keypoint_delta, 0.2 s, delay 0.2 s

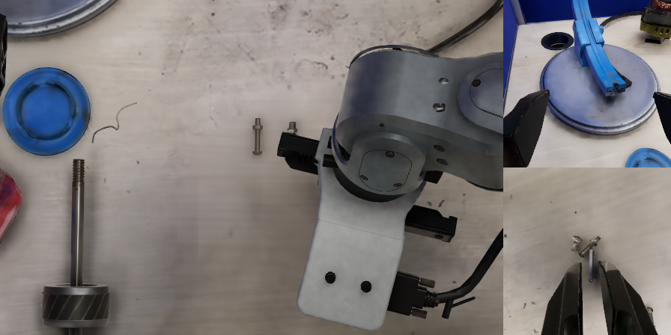R 37 671 -7, -9 93 -37, -96 1 27, 11. L -221 602 124, 26 31 91, 96 -2 -26, 82. Camera 694, -4 100 5, 100 4 0

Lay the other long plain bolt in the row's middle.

R498509502495501501504501499 L500500500500499500500500500
